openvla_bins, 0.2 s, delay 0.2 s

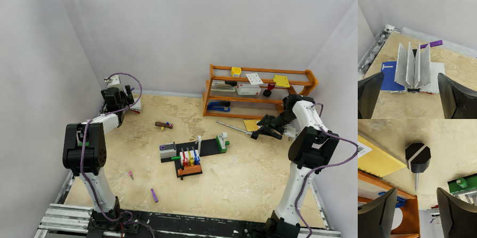R 424 51 909, -27 55 79, -46 65 -61, 60. L -308 -119 923, -21 -59 78, 97 -21 10, 83. Camera 819, 2 -62 -79

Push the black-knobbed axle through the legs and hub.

128 129 129 127 129 127 177 128 128 128 128 128 128 242
